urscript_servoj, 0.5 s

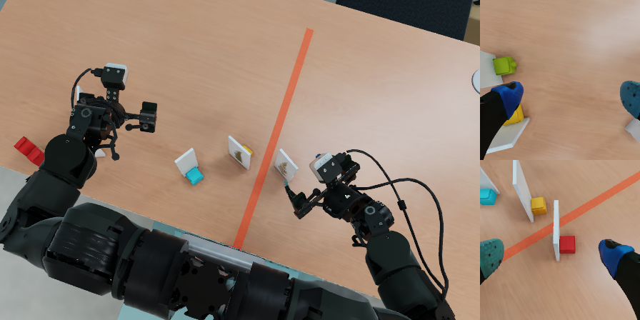R joints 15 51 -50 87 37 25 -5, 275 -94 141, 43 70 -57, 84 -55 -5, 87. L joints 5 -46 1 93 -47 12 54, 293 315 143, 49 8 -87, 16 -99 0, 92. Camera 21 -35 1050, 25 8 -96, 31 -95 0
servoj([0.2539, 0.8818, -0.8672, 1.5246, 0.6498, 0.4298, -0.0829]) # right
rq_move(14) # right
servoj([0.0951, -0.8070, 0.0192, 1.6150, -0.8228, 0.2181, 0.9433]) # left
rq_move(2) # left

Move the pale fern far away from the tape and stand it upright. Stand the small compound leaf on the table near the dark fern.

rq_move(13) # right
servoj([0.1296, -0.8491, -0.1642, 1.2162, -0.8919, 0.0460, 0.7187]) # left
rq_move(1) # left
